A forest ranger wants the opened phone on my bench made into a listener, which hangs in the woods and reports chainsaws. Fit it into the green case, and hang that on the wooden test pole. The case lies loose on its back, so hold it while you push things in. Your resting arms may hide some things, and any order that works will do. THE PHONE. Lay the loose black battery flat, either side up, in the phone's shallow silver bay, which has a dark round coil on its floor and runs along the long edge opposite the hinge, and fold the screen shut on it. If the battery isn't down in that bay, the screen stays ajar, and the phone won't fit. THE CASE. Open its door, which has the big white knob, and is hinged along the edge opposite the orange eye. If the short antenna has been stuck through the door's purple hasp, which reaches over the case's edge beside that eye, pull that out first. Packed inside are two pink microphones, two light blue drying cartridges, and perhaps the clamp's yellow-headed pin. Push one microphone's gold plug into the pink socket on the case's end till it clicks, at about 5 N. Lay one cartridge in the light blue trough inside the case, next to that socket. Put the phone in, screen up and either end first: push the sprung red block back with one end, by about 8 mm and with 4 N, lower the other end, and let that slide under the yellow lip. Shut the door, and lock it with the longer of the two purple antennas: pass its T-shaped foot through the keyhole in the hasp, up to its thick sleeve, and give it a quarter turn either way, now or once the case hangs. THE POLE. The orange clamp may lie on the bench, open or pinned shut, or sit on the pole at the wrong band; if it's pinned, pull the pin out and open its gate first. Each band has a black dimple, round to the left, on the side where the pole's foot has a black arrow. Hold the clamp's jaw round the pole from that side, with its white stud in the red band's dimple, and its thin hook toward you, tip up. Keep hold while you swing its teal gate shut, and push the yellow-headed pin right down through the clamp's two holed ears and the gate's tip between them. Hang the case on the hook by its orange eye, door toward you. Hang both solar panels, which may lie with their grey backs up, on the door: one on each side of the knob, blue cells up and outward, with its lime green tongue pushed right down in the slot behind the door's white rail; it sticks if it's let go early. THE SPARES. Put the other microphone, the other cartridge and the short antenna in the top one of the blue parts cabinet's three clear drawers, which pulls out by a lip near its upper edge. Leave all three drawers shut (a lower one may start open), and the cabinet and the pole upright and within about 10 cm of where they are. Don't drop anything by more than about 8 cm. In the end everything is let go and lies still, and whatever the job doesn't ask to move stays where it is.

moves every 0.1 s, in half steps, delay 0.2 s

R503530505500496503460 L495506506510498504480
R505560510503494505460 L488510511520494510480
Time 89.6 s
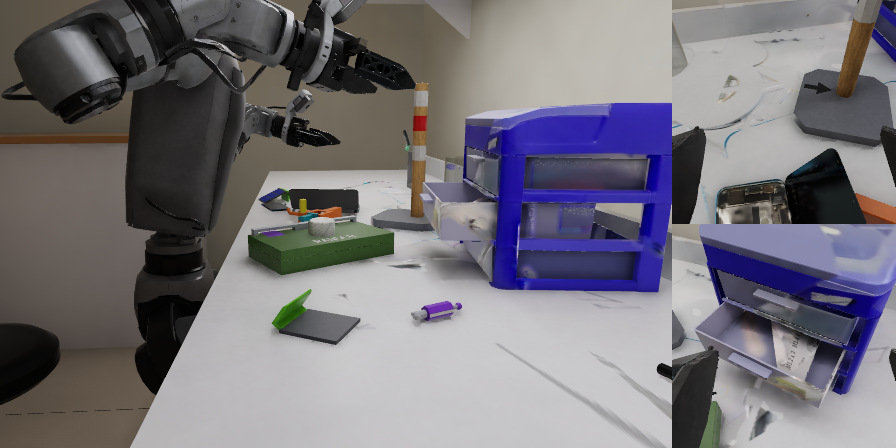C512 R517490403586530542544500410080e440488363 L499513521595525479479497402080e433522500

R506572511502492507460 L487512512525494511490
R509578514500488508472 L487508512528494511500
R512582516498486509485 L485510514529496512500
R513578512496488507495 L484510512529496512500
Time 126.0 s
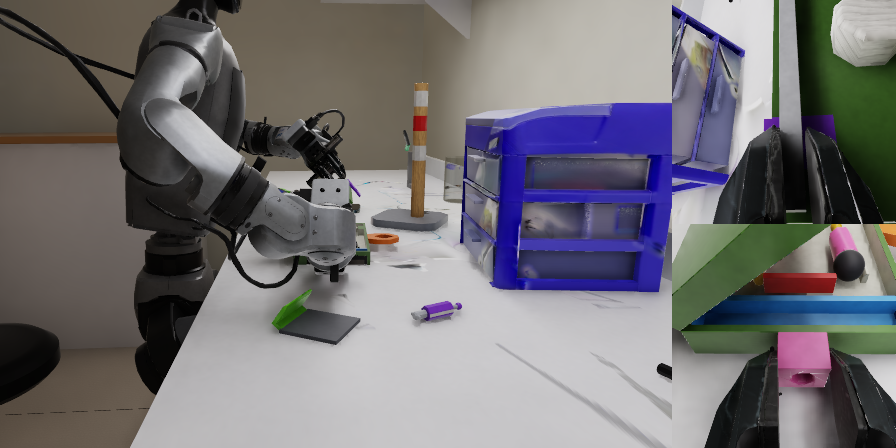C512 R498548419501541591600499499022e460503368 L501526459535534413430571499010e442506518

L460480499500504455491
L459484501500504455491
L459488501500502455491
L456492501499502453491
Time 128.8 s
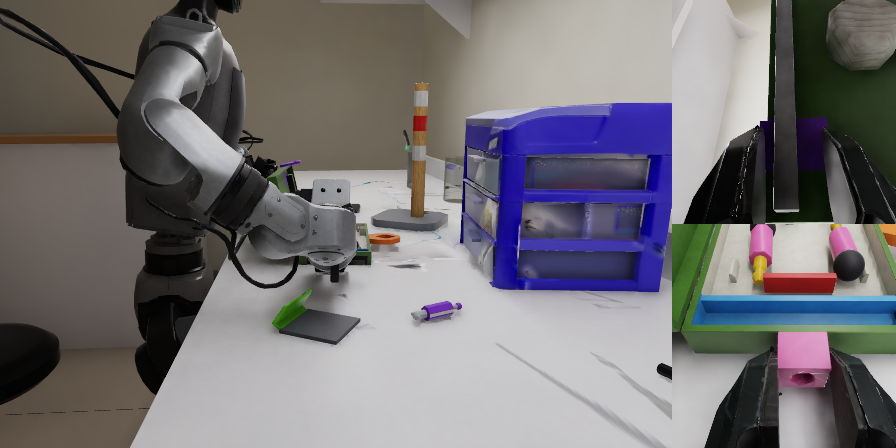C512 R498548419502541591600499498022e460503368 L476522460545485412527596498025e414513497

hold
R500500500501498499514 L489504512
R500500500501498499513 L479506527
R498484490500498500510 L472514537
R495468485 L473514540e486456533
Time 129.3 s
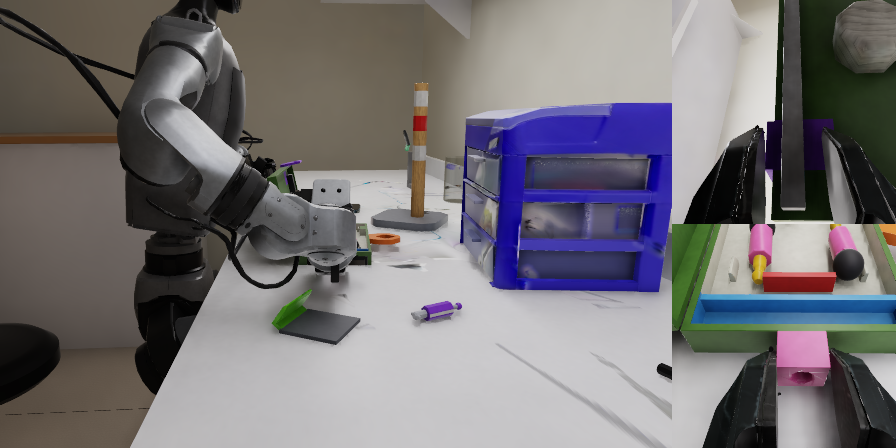C512 R499548418503542591600499498028e460503367 L474522460545484412527596496025e413511498

R497456479 L490506550505504512500e511452560
R500452479 L508498560501512525500
R502456513499494486500 L529486558498510536500
R504460547493488472500 L535488550499508540500
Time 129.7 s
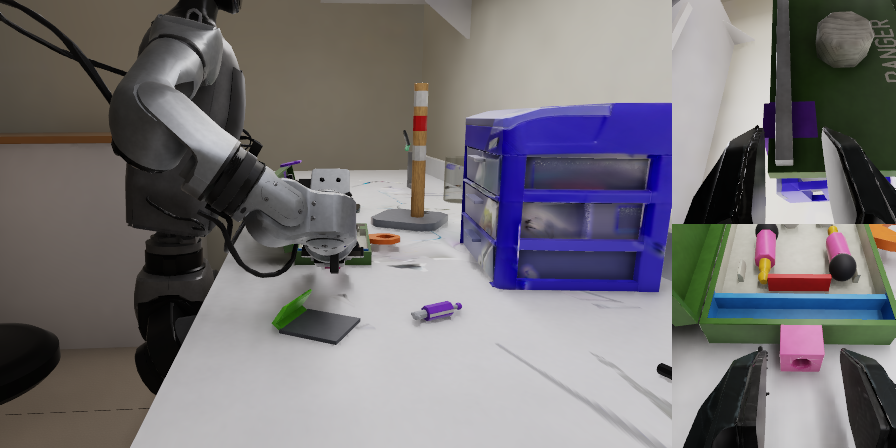C512 R498543414502543590600499498033e459498365 L470523469541489410520598497025e414504507

R505466566487482464500 L540486533501504541530
R505472563479480463500 L544488523502504542530
R510478557474482466488 L546486514504502544517
R513484552470486468488 L547488507503500545500e560446540
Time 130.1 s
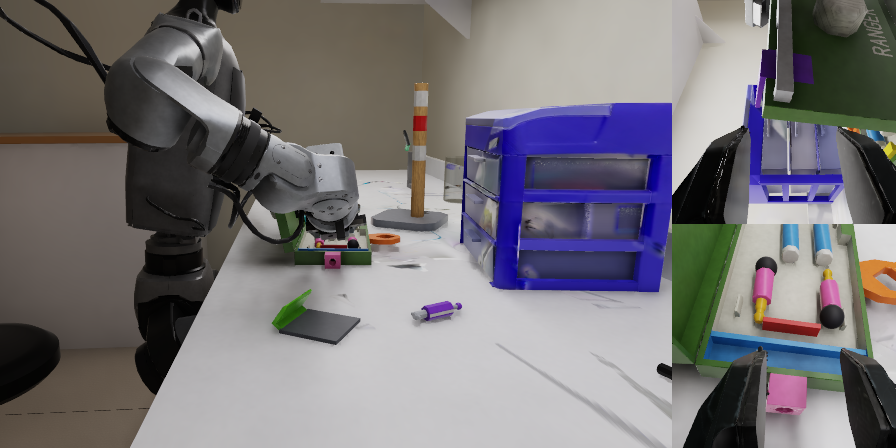C512 R499537421503548588598484506033e460494363 L476522475538499407497600498046e423499515

R518498540465494482493 L548490500503496545500
R520508529460502494500 L552494498504492544500
R519516514459512509500 L552496496504490541500
R513520506461520519500 L551500494505490542500
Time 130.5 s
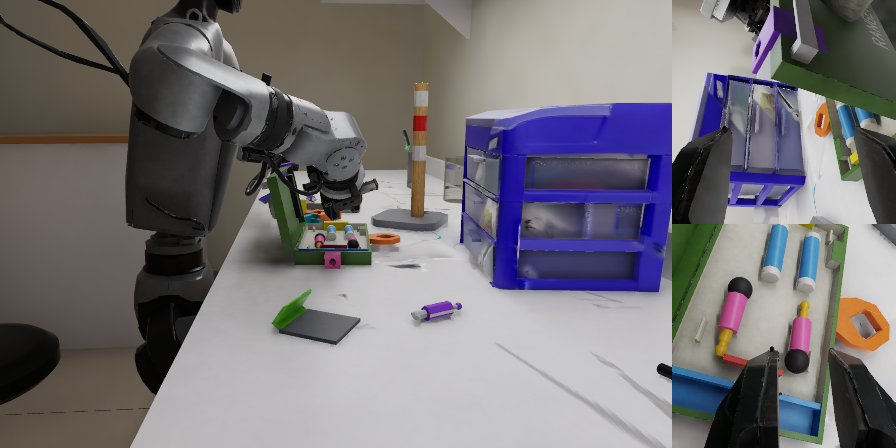C512 R503534430506563578593469518022e467492364 L483521476533513406470595503055e433491522

R504518504468524530500 L545506492507490544500
R499516504472526534500 L542508492508490545500
R496514504474528536500 L536512492511490545500
R496512507475530534500 L535510491511490545500
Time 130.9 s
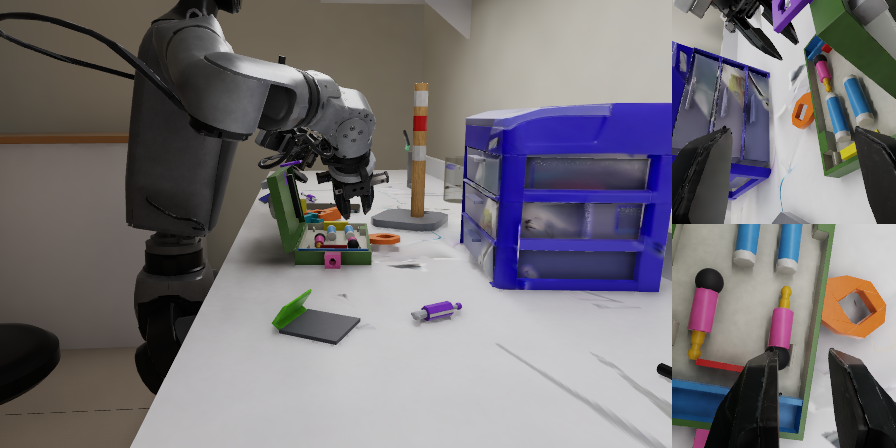C512 R507535432507578562597481513022e477493368 L491521474531525408447585505055e442486524

R495510503484520524500 L534514492512490543500
R494508495491510513500 L532514494512490540500
R500504494496504504500 L528516493512492540500
L527516494514492539500
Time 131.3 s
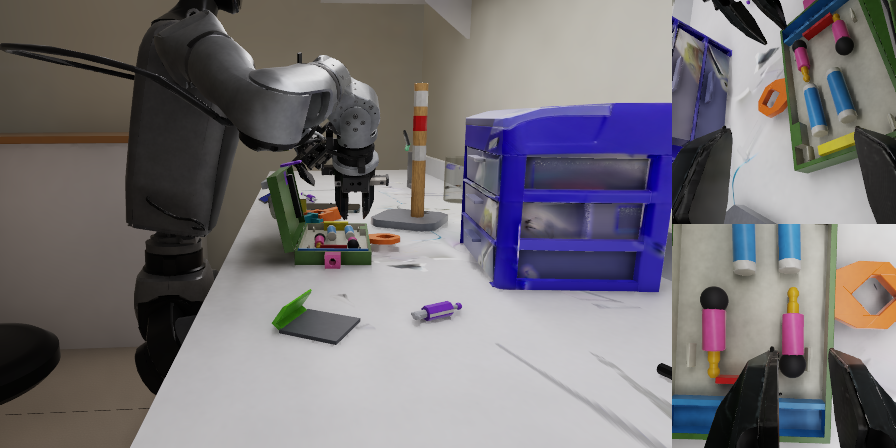C512 R506537434501586552600499500022e485495374 L496525471526541412423564507055e446486524

R503498503 L524518494514490539500
R503496505 L521520497515490537500
R502498504 L518522500515490537500
L517522502515490537500
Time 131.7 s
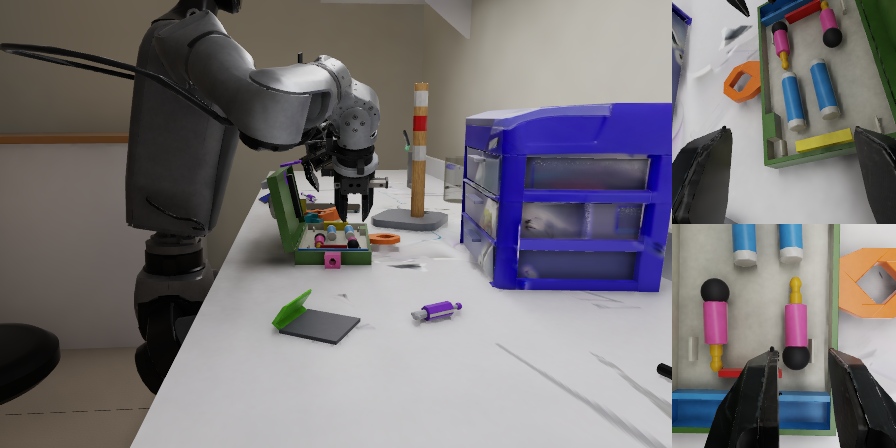C512 R506537433501586551600499500022e485495374 L499529470517553417409541507055e450488524

L514524505516490536500
L512520505514492529500
L510516506513494522500
L512510508509494516500
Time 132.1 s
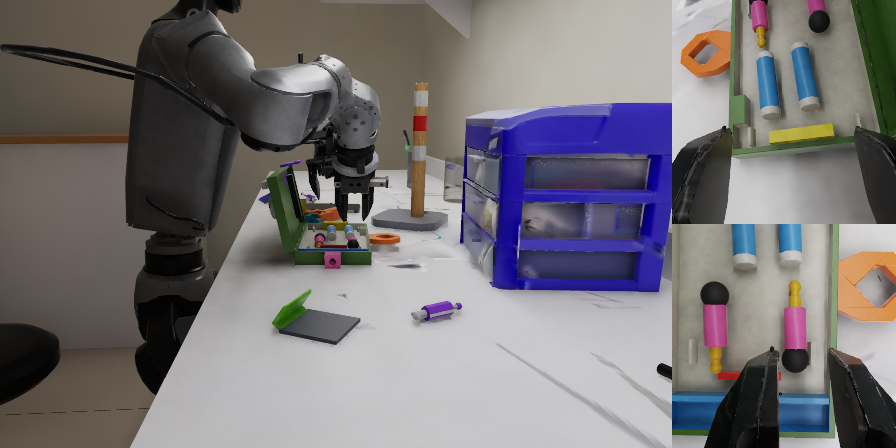C512 R506537434501586551600499500022e485495374 L499534469508561421402520505055e454490523

L515508508509494514500
L515506508509494511500
L515506508509494511500
L516504509506496508500
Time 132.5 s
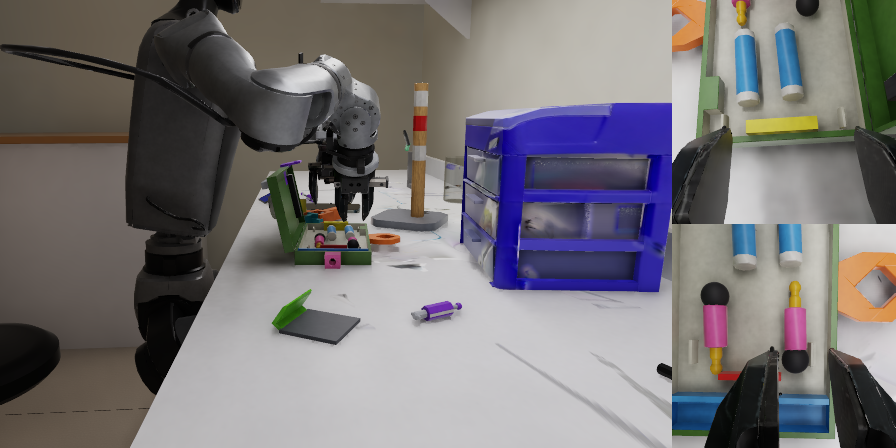C512 R506537434501586551600499500022e485495374 L498538469501566425400505503055e457492522

L517498507
L519492506
L517488505504498493500
L519486503502498491500
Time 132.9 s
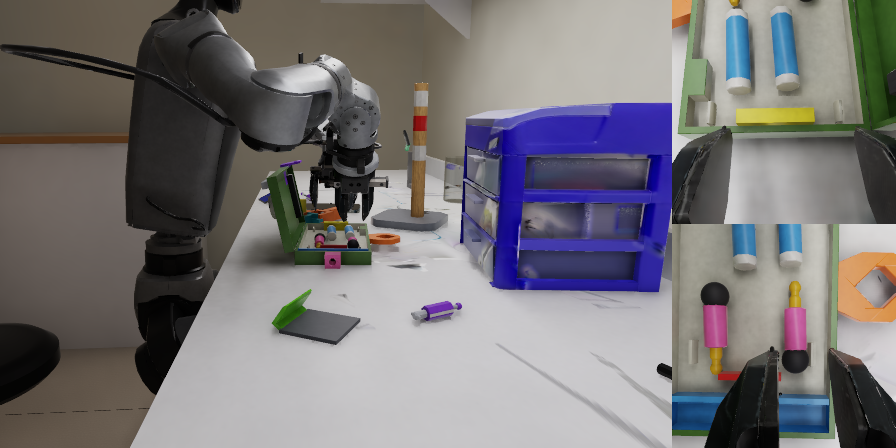C512 R506537434501586551600499500022e485495374 L498540470497567426400497502055e458493521

L519484503502500491500
L519484503502500491500
L517488505501500493500
L512494505
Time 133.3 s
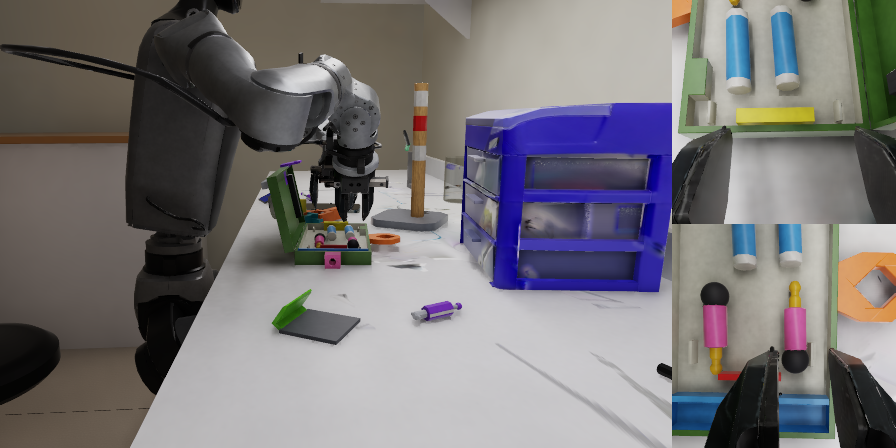C512 R506537434501586551600499500022e485495374 L498539470497568427400498502055e459493521

L507498504
hold
hold
hold
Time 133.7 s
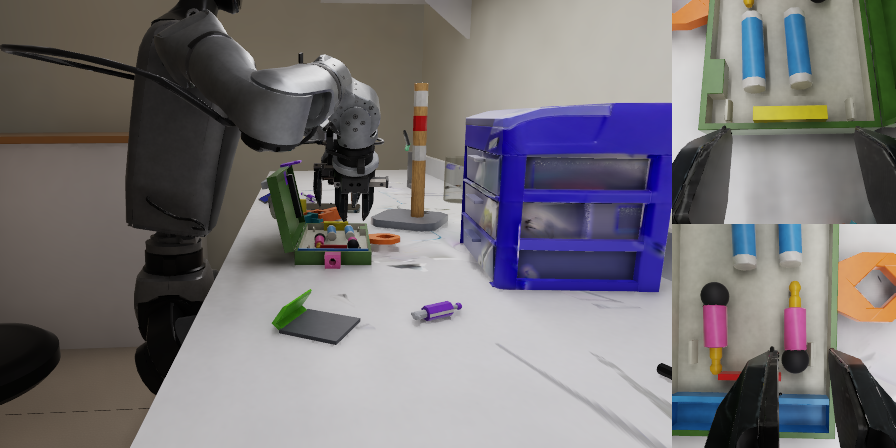C512 R506537434501586551600499500022e485496375 L500539471499568427400500501055e459493521

hold
R499516507500498500500 L500510492
R498530511 L499518486
R499534513 L496522486
R500532508500498500500 L495524490
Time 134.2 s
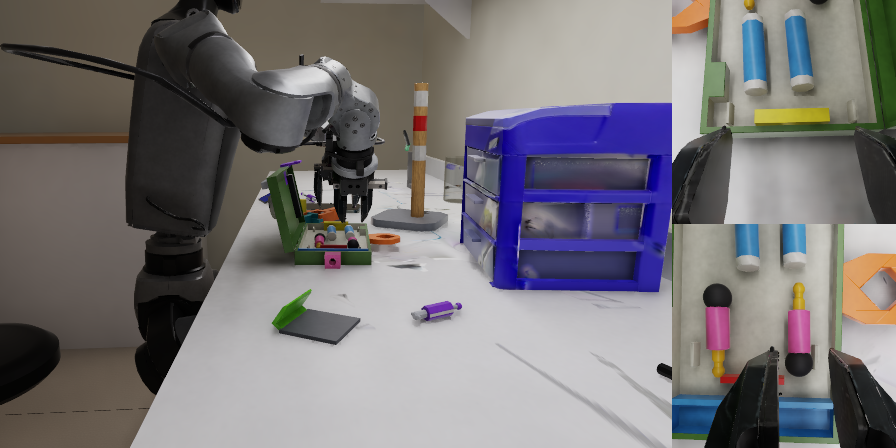C512 R506538435500586551600500500022e485496375 L500539470499568426400500502055e459493521

R500526506 L494524492
R500522506 L495522493
R500520506 L494520495
R500516503 L494516498
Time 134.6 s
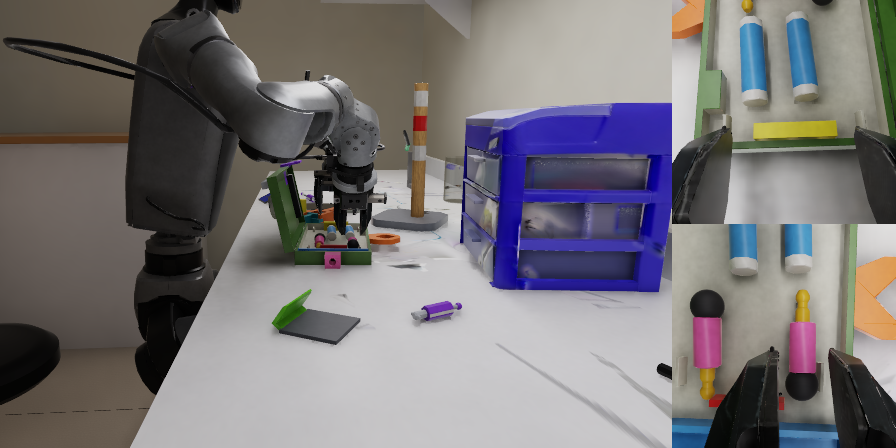C512 R506544437499586552600500502022e485499376 L500542467499568426400501502055e460496520

R500516503 L493516496
R499516504 L493516496
R500514506 L493516496
R500510503 L496512499
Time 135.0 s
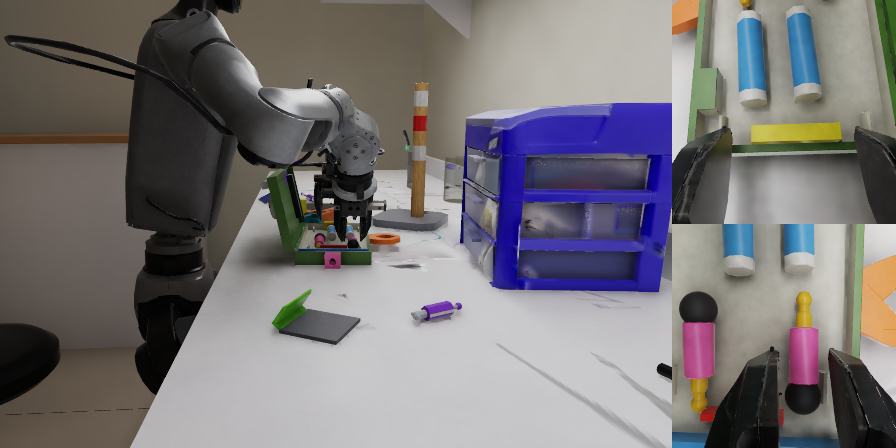C512 R506546437499586552600500502022e485500377 L500544467499568427400501502055e460497520

R500504500 L494510500
L493508499501498501460
L493506499501498501460
L493504499501500501460
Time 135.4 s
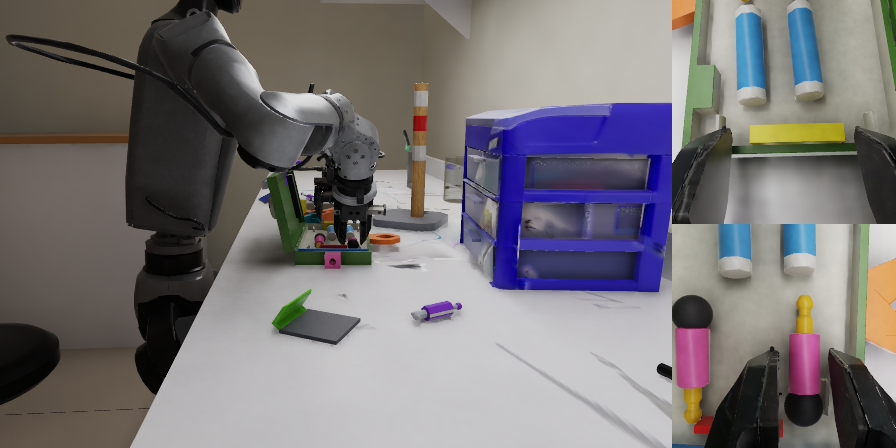C512 R506547438499586551600500501022e485501378 L500545466499568427400500502049e461497519

L493504499500500503460
L496504499500500503460
R500500500499500499478 L496504499
R500500500499500499478 L496504499
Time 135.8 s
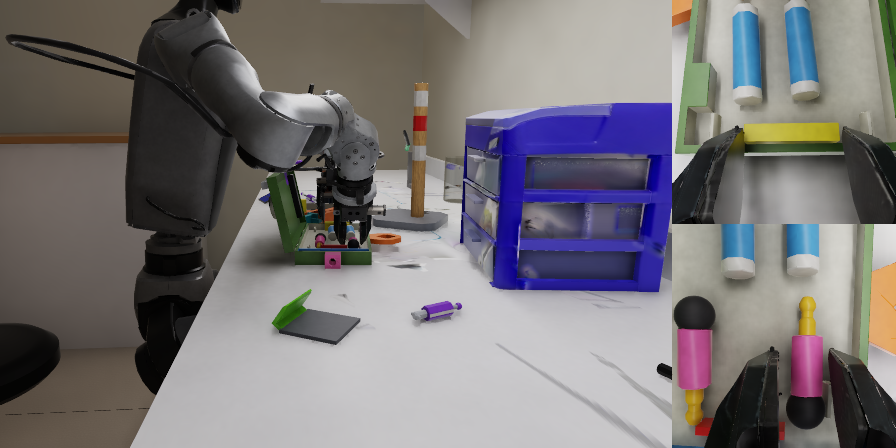C512 R506548438499586552600500502022e485501378 L500545466499568427400501501044e460497520

R500500500500500500488 L496504499
R500500500500500500488 L496504499
R500500500500500500488 L496504499
L496504499
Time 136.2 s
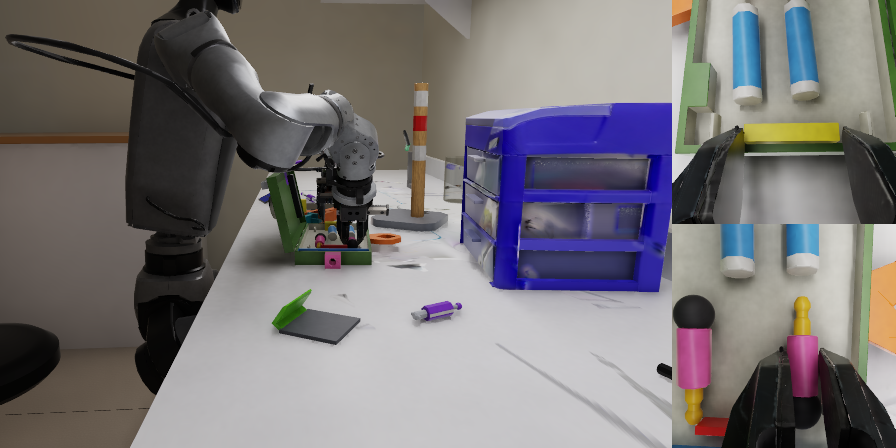C512 R506548438499586551600500501013e485501378 L500545466500568427400501501044e460497520

L496504499
L496504499
L496504499
L496504499
L496504499
L496504499
L496504499
L496504499
L496504499
L496504499
L496504499
L496504499
R500472500 L496504499
R500444500 L496504499
R492408488506506502490 L496504499
R484392475510510506490 L496504499
R486384461515514508490 L496504499
R488384457516514509490 L496504499
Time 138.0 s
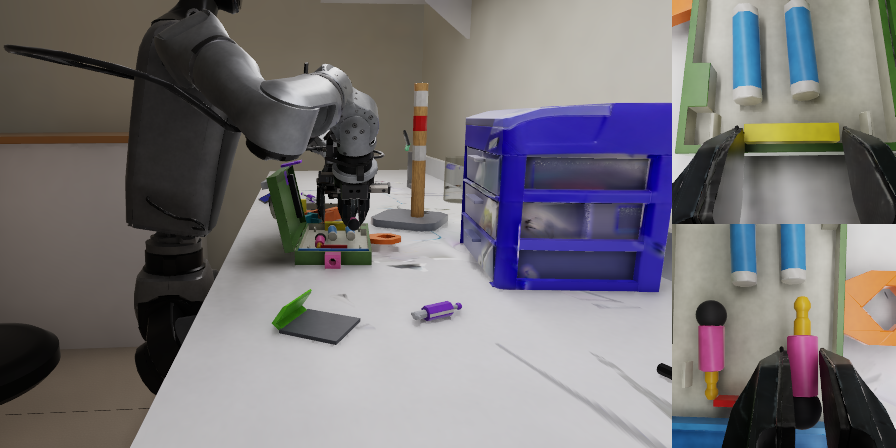C512 R506535435501585553600500498013e485496375 L500545466500568427400501501044e460497520

R497390444516514509490 L496504499
R503396433516512509490e440416447 L496504499
R514424430514510505490e429426453 L496504499
R520444435514506502490 L496504499
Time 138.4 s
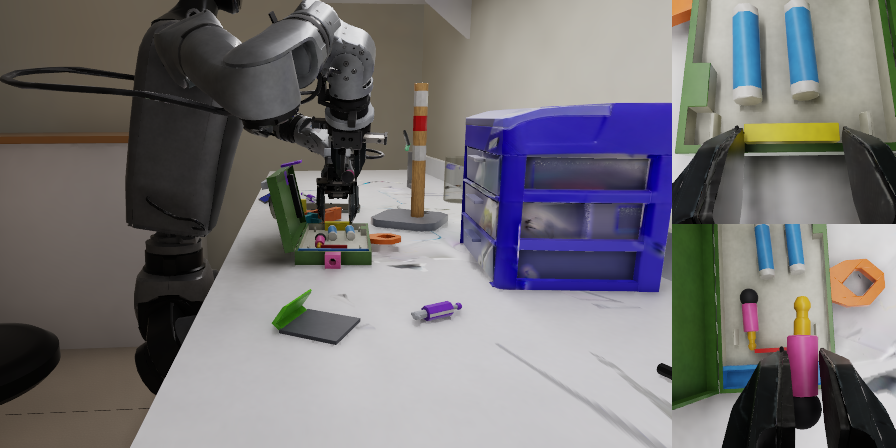C512 R504518426501582557599505490013e481488369 L500545466500568427400501501044e460497520

R525460442513502498490 L496504499
R529490437505500491490 L496504499
R525520439499496489490 L496504499
R521536444497496489490 L496504499
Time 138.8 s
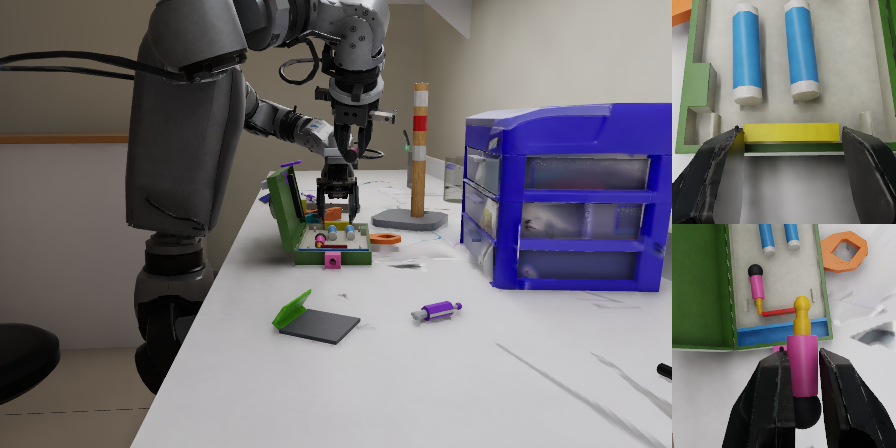C512 R506512412499578562598512486013e469480362 L500545466500568427400501501044e460497520

R510550458494494489490 L496504499
R498564472492492491490e477512496 L496504499
R490572481491492492490e479512497 L496504499
R482574490491492492490 L496504499
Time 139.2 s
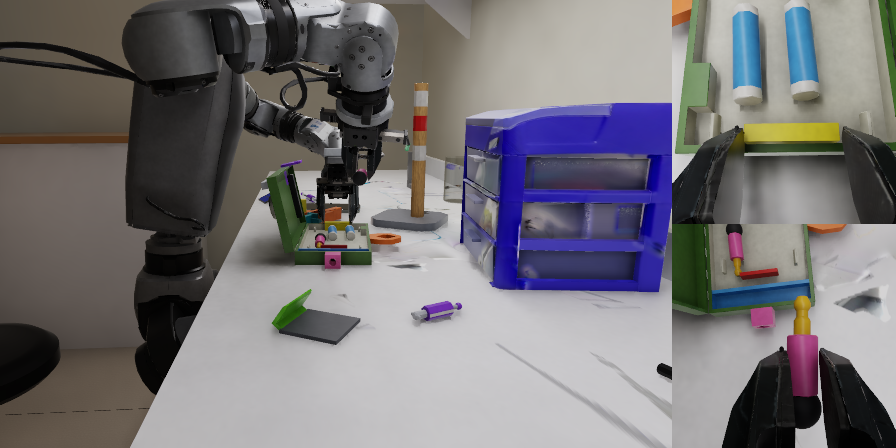C512 R507519405501579561599508489013e465483361 L500545466500568427400501501044e460497520

R480574498491492492490 L496504499
R476570503491490495490 L496504499
R485548502493494496490 L496504499
R482540502494496498490 L496504499
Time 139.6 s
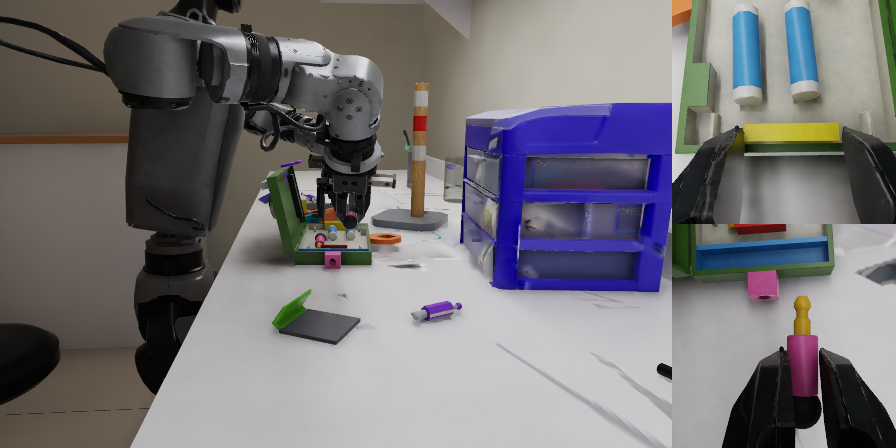C512 R503534404501583556600503494013e461486361 L500545466500568427400501501044e460497520

R483538504496496499490 L496504499
R482536505497496497490 L496504499
R485530505497496497490 L496504499
R486524504 L496504499
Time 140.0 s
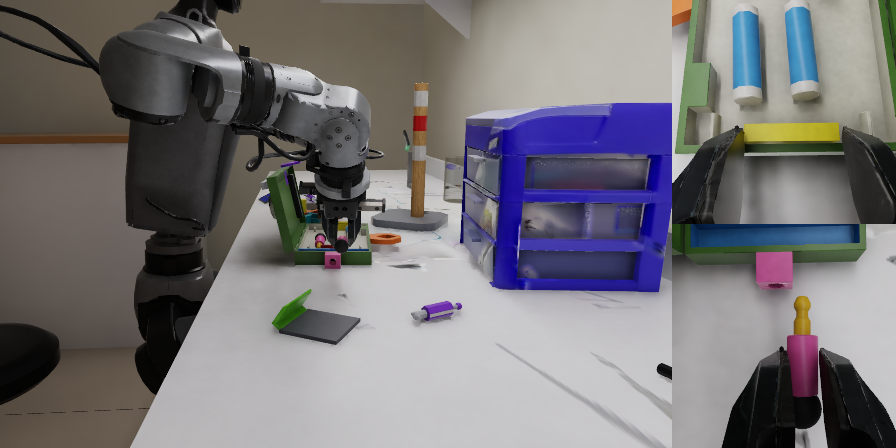C512 R501540405501584554600501496013e459489362 L500545466500568427400501501044e460497520

R489520503497496500490 L496504499
R490518502 L496504499
R490518502 L496504499
R490518502 L496504499
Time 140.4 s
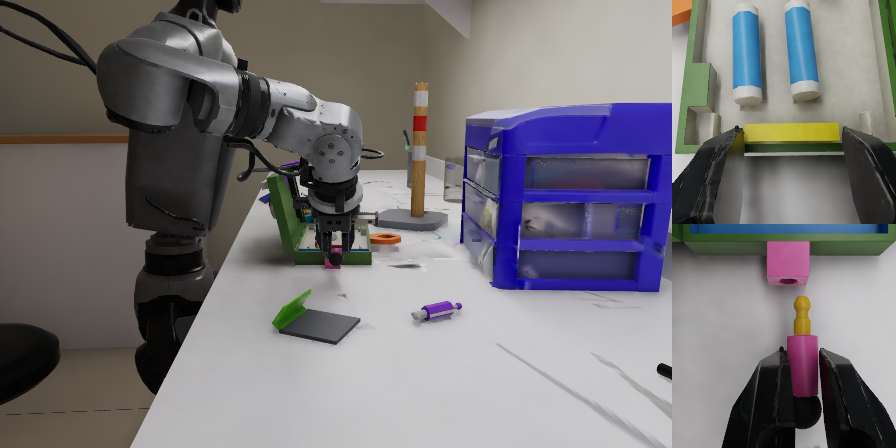C512 R499544405501585552600500498013e459490362 L500545466500568427400501501044e460497520

R490516502497498500490 L496504499
R492512500 L496504499
R494506500 L496504499
L496504499
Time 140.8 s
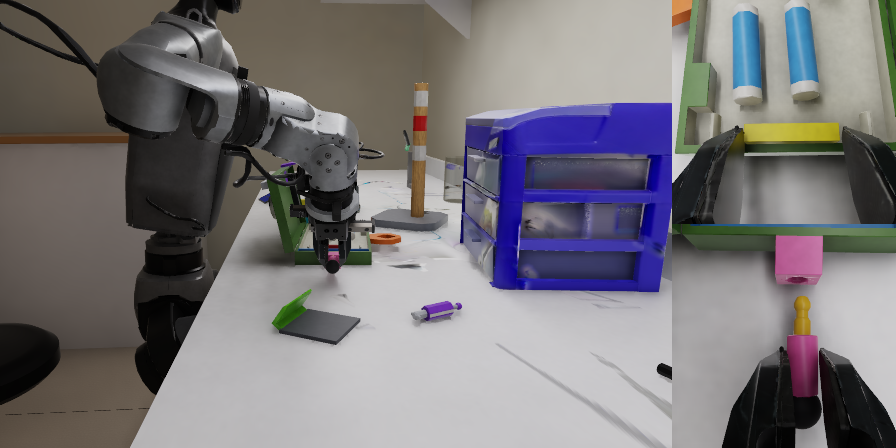C512 R498547406501586552600500499013e458491362 L500545466500568427400501501044e460497520

L496504499
L496504499
L496504499
L496504499
L496504499
L496504499
L496504499
L496504499
L496504499
L496504499
R499504504500502500490 L496504499
R498508511 L496504499
R499508516 L496504499
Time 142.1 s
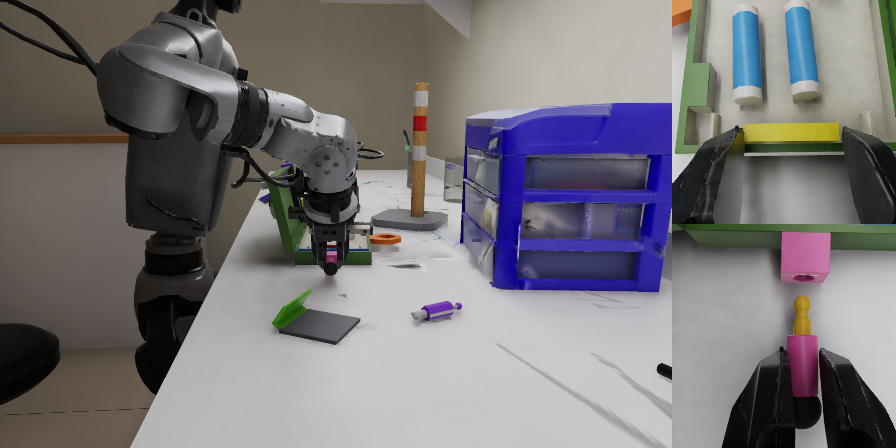C512 R498547406500586551600500499013e459492362 L500545466500568427400501501044e460497520

R501506514499502499490 L496504499
R501504511 L496504499
R501502511 L496504499
R501500514 L496504499
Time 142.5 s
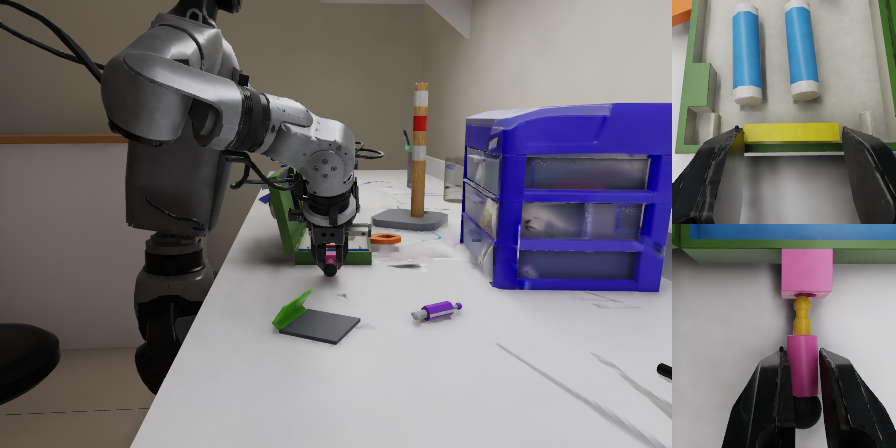C512 R498548408501586551600500498013e459493363 L500545466500568427400501501044e460497520

R501500517 L496504499
R500500524 L494504495
R500500527 L494504489
R500500527 L494504486
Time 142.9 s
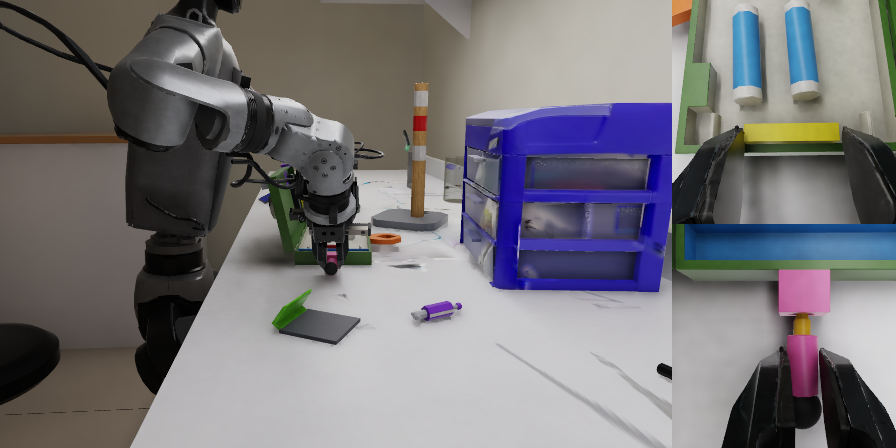C512 R498549411502586551600500497013e461495363 L500545466500568427400501501044e460497520

R500500533 L492506482
R501498535507496498490 L493506483
R502494537508496497490 L494506486
R501492535510494495490 L494504486
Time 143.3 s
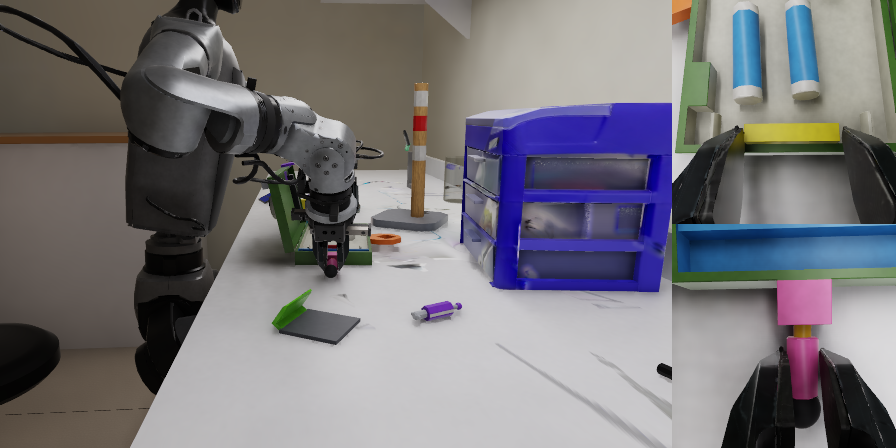C512 R498550412501589546600501496013e463496364 L500545466500570428400501501044e460497520

R502492534511494494490 L495504485
R500490533514494494490 L494504489
R502490531514494494490 L494504495
R501490525512494495490 L494504498
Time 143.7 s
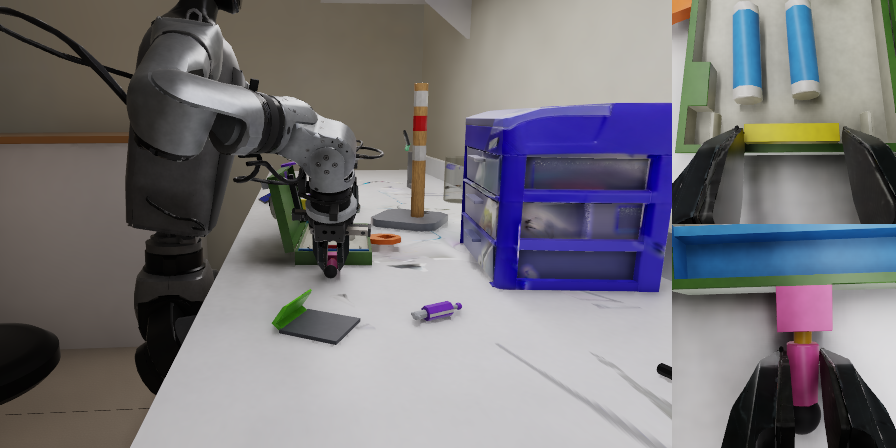C512 R498550412501589545600502495013e464497365 L500545466500570428400501500044e460497520

R502490518512494495490 L494504500
R501492511508494497490 L494504500
R500492506507494498490 L494504500
R501492499505496497490 L496504499
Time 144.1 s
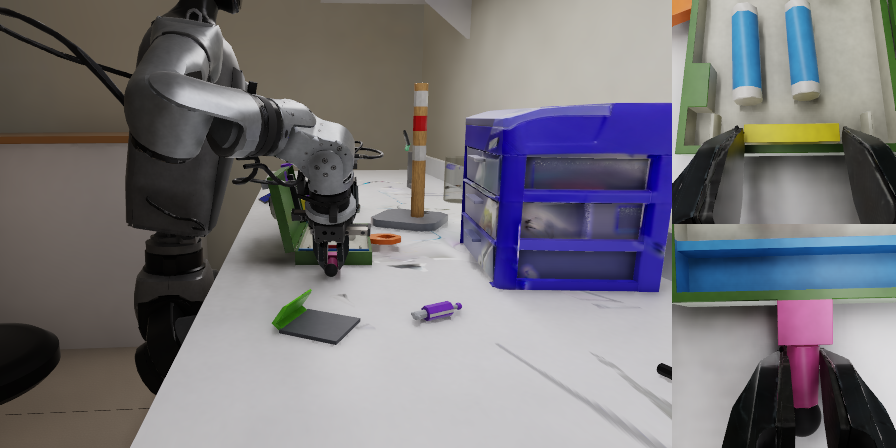C512 R498550414502588548600500496013e463497365 L500545466500569428400501501044e460497520

R503492500505496497490 L496504499
R504492501 L497506500
R504494501 L496506502
R504494501 L497504503
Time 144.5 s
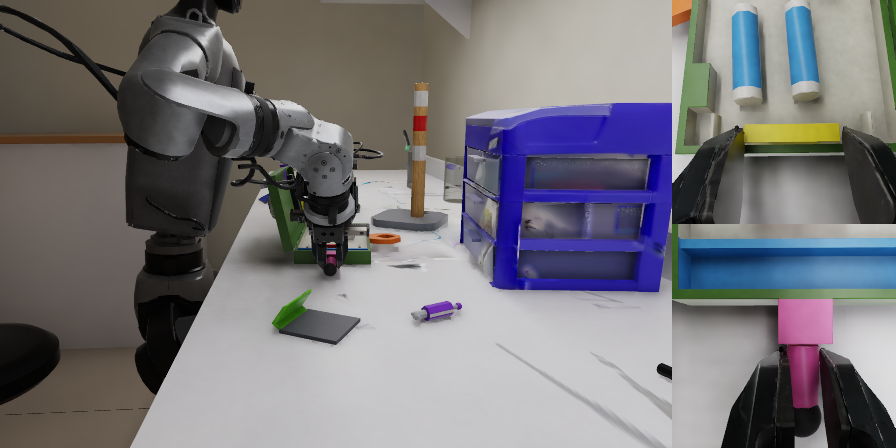C512 R498549413502586550600500497013e462497364 L500545466500568427400501501044e460497520

R506494502 L497504500
R506494502 L497504500
R504496501 L499504501
R503496503 L497504500
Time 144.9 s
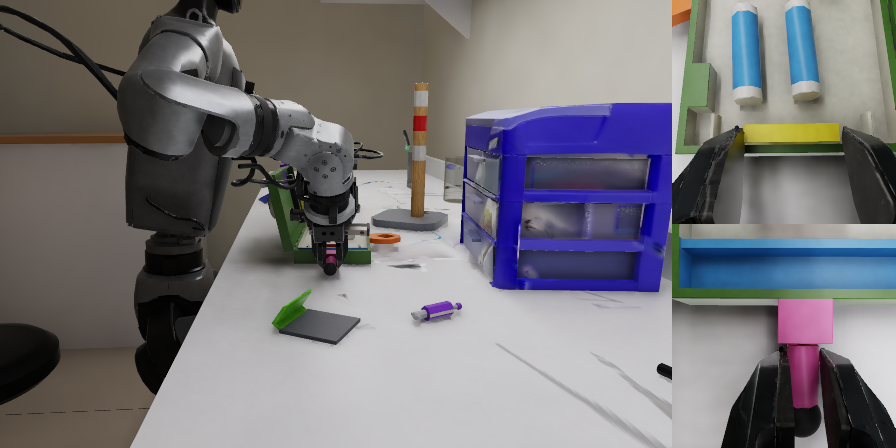C512 R498549413501586550600500498013e462496364 L500545466500568427400501501044e460497520

R503498503 L497504500
L497504500
L497504500
L497504500
L497504500
L497504500
R501500501500500500514 L497504500499500504514
R501500501500500500512 L497504500500500503511
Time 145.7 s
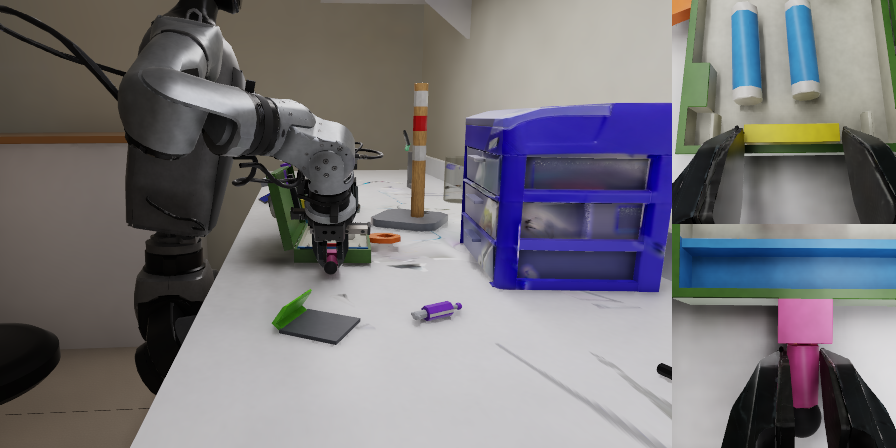C512 R498549414501586551600500498013e462496364 L500545466500568427400501501044e460497520

R500500500500500500508 L499504501500500503508
R490504496 L503500505
R491504498 L502500504
R494502498 L503500503
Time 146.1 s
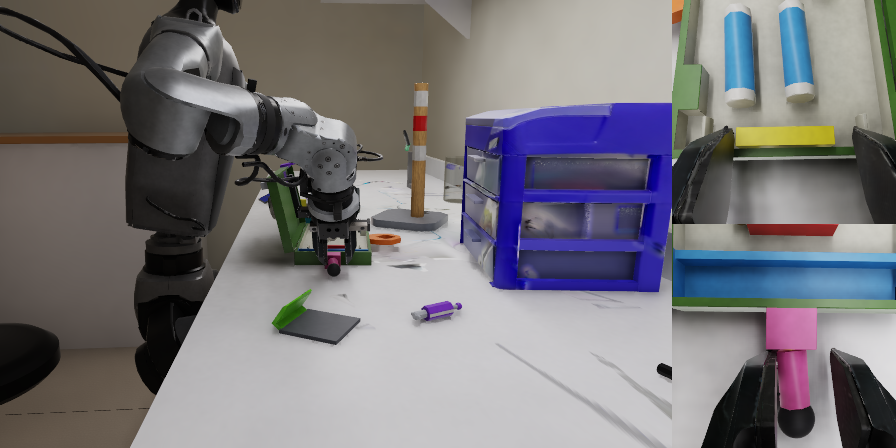C512 R499548414503586551600497498024e462496364 L499546466499568427400500502053e460498519

R497480492 L504474514
R498460487 L504446525
R501444487 L503448497502496507500
R502440489 L500460449498496511500
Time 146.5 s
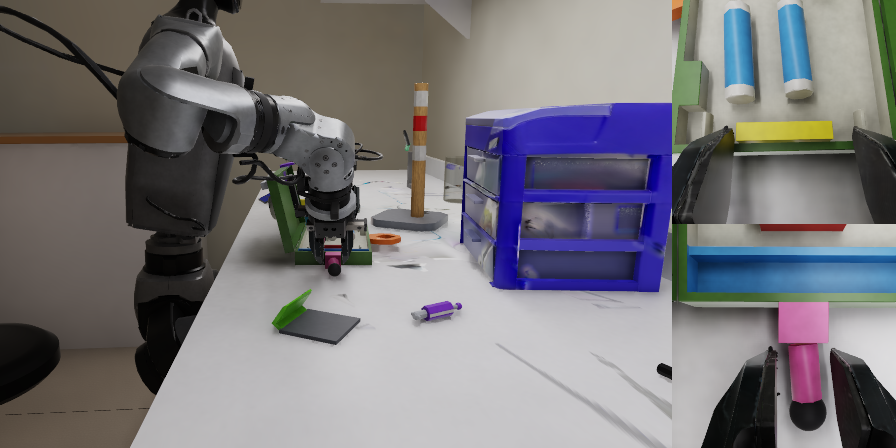C512 R498546413502586551600499498024e462494364 L499544470498570429400497499053e461497520

R517452493501498484500 L495480442504496517472
R533464500503496470500 L492488455510494519472
R543470506503496460500 L493492475508496512485
R547472504503496454500 L494494486503500505500
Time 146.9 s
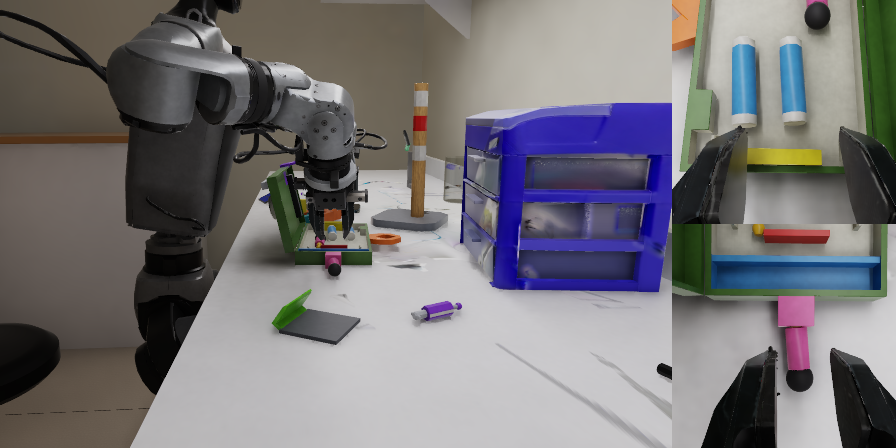C512 R499537412506585552600494499024e460490362 L499539463494572431401488496027e464495519

R547474504503494454500 L498494493
R548474503502494453500 L502492491
R548472503502494453500 L504490490
R547474502503496454500e487498499 L504490490
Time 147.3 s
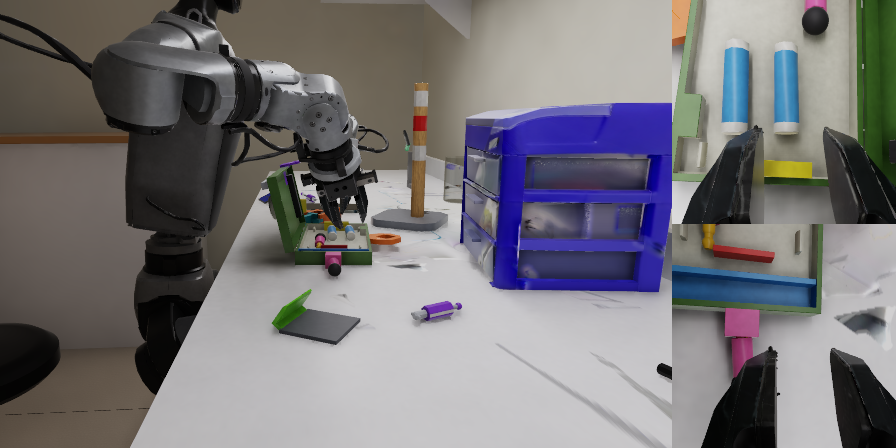C512 R506534413523581554596471501024e457491362 L498540462493574433401485494026e466495518

R547474502503494454500e490500499 L501492493
R547474502502494456500 L500494494
R546474503502494456500 L501496496
R543476503502496456500
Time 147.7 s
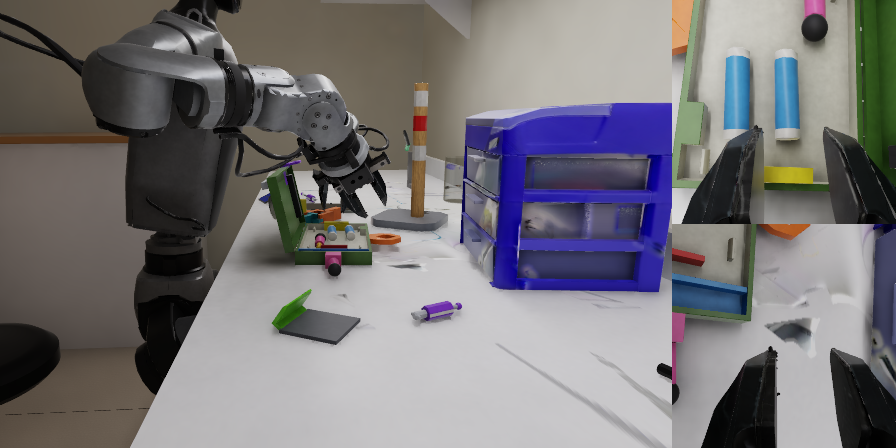C512 R515528414545568558583444503024e455492362 L498539461493573432401486495026e466495518

R541476502502496456500
R540476503503494457500
R540476503503494457500
R540478503503494457500
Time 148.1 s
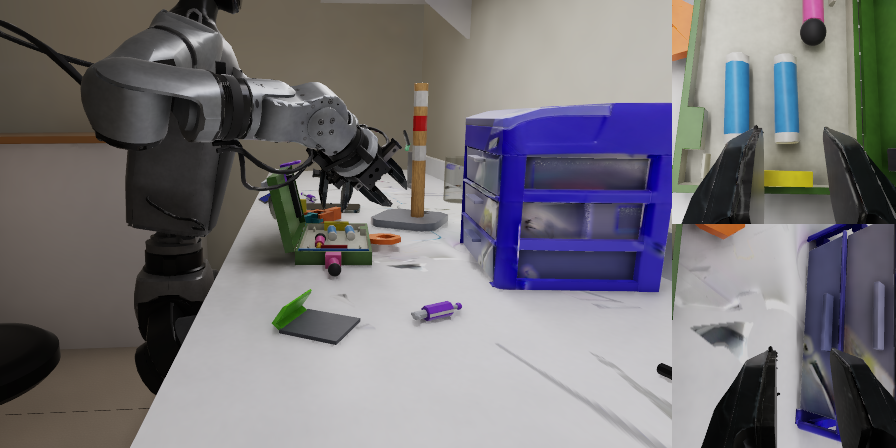C512 R522524415559553560565424503024e455495363 L498538461493573432401486496026e466495518

R540478503500494457500
R540478503500494457500
R538478502502494459500
R537480504502494459500
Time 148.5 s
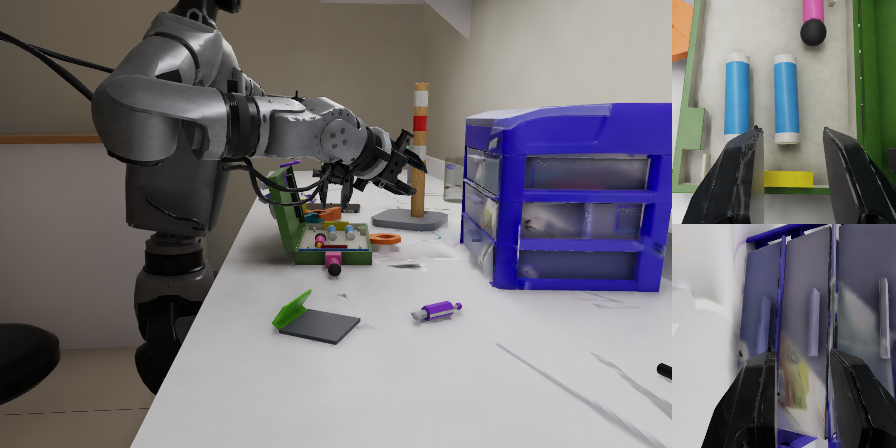C512 R529519416568537563545411503024e456498365 L498538461493573432401486496026e466495518

R534482504502496462500
R530486503501496466500
R524488500500496473500
R514494499501498484500
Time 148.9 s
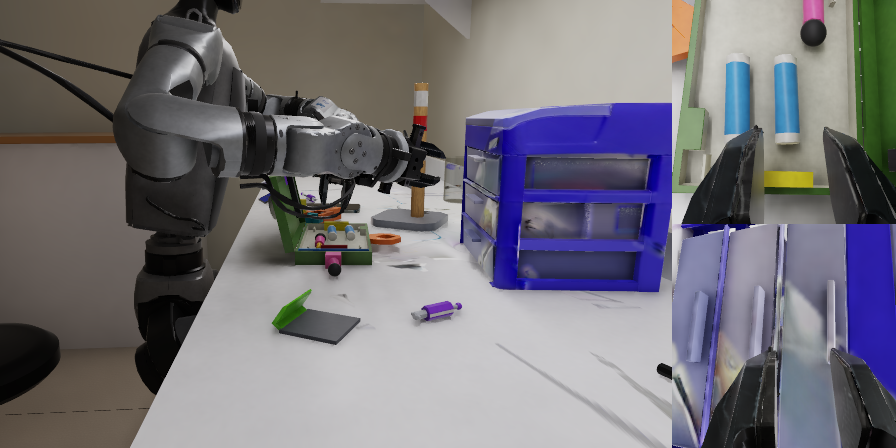C512 R536515417573518566522402503024e459502367 L498538461493573432401486496026e466495518

R510494501501498487500
R511492502502498486500
R514490502502498483500
R516490501501498484500
